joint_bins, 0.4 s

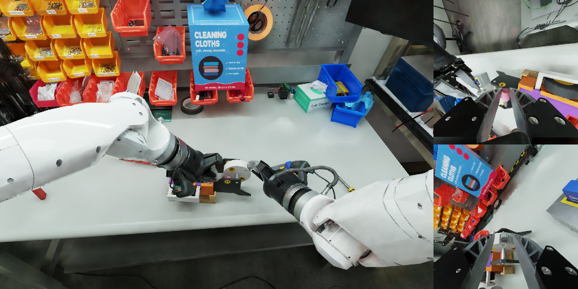R joints 60 -72 -93 -136 -147 -29 44, 491 -135 127, 87 33 -37, -12 -59 -80, 32. L joints 137 57 -136 -95 0 -40 -22, 465 -15 140, 14 -52 -84, 17 85 -50, 13. Camera 96 17 658, 68 -8 -73, -12 -99 0

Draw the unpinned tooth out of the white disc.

122 127 132 135 130 128 127 84 128 128 128 128 128 128 128 0
